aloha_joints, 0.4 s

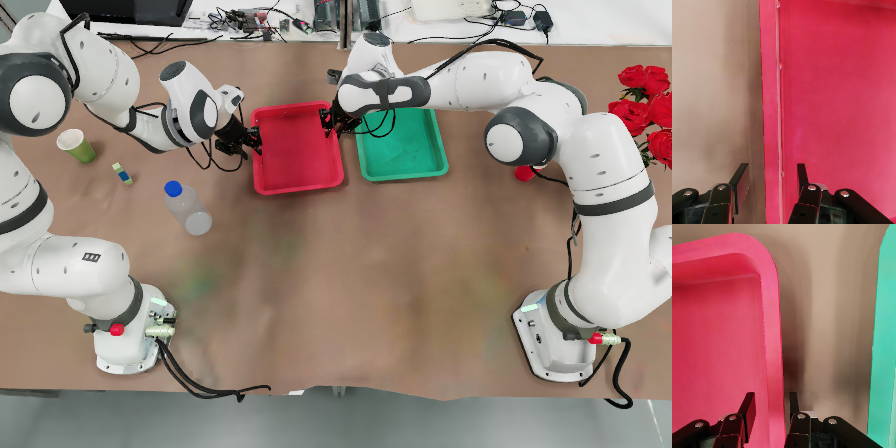R joints 31 58 14 -71 6 137 26, 558 38 29, -6 31 -95, 13 -94 -31, 32. L joints -4 16 -24 -140 -30 163 -5, 464 276 52, 6 -31 -95, 14 -94 32, 43. Camera -239 5 1034, 43 2 -90, 2 -100 -1
[-0.061, 0.282, -0.419, -2.441, -0.524, 2.850, -0.092, 0.49, 0.544, 1.006, 0.250, -1.247, 0.106, 2.386, 0.460, 0.36]

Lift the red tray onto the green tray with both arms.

[-0.095, 0.361, -0.396, -2.392, -0.494, 2.880, -0.124, 0.50, 0.539, 1.003, 0.251, -1.264, 0.106, 2.408, 0.452, 0.50]
